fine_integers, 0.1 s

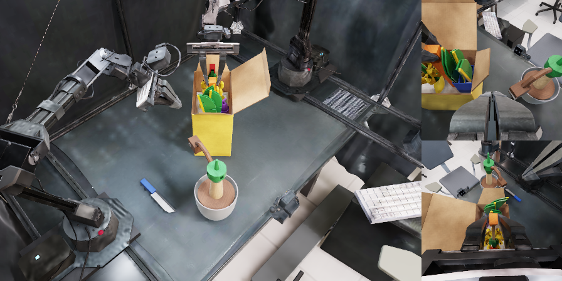R 16 -16 274, -51 52 -68, 71 70 0, 20. L 4 129 295, -53 -54 -66, -71 70 0, 0. Camera -510 512 918, 45 -44 -78, -71 -71 0
1552,-1581,27424,-9110,-21671,-3981,1988,375,12882,29458,8982,-21454,4075,0

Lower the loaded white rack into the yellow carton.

1549,-1562,23814,-9194,-21623,-3905,0,375,12881,29469,8981,-21454,4078,0
